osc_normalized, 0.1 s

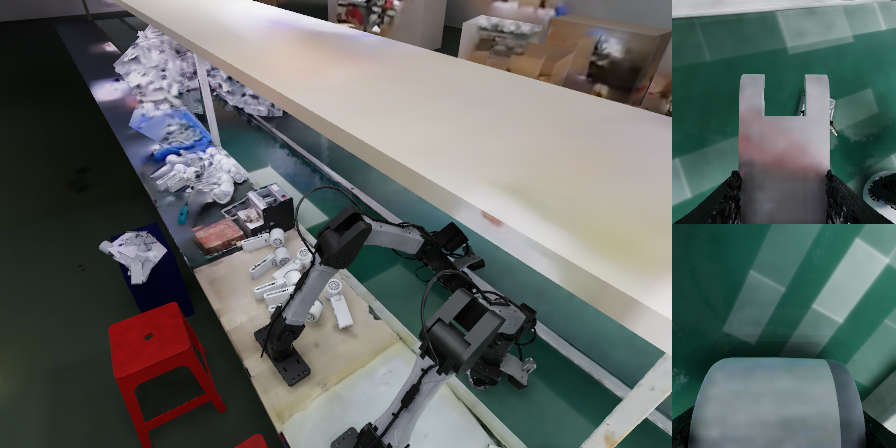R 388 -179 9, -3 5 -100, -90 -43 1, 55. L 500 -23 101, 40 -53 -75, -36 -84 40, 40. Camera -238 -383 931, 47 63 -61, 80 -60 0

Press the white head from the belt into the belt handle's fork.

[-0.006, 0.004, 0.032, 0.000, 0.000, 0.000, 0.71, -0.008, -0.017, 0.004, 0.028, 0.000, -0.015, 1.00]
